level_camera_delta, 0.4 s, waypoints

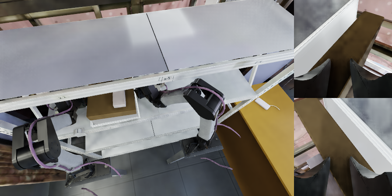R -72 725 477, -40 52 76, 9 84 -53, 33. L -375 726 421, -7 53 85, -10 -85 52, 32. Camera 813, 0 88 48, 100 0 0

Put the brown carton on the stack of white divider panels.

R465510481499488507499 L540522498501513493501
